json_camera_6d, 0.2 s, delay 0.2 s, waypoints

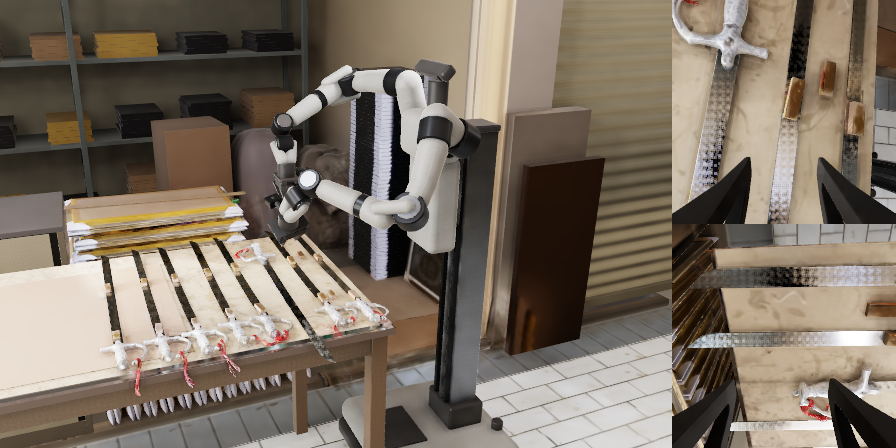R -160 -70 2165, -1 94 34, 34 32 -88, 59. L -141 47 1952, -7 55 83, 85 -40 33, 41. Camera 819, 0 -94 -34
{"right": {"position": [-0.160, -0.070, 2.165], "rotation": [0.941, -0.107, 0.322, 0.339, 0.324, -0.883], "gripper": 0.059}, "left": {"position": [-0.141, 0.047, 1.952], "rotation": [-0.514, -0.736, 0.441, 0.855, -0.397, 0.334], "gripper": 0.041}}

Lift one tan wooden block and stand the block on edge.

{"right": {"position": [-0.140, -0.024, 2.131], "rotation": [0.943, -0.113, 0.313, 0.333, 0.327, -0.884], "gripper": 0.061}, "left": {"position": [-0.117, 0.046, 1.933], "rotation": [-0.556, -0.786, 0.270, 0.824, -0.478, 0.305], "gripper": 0.041}}
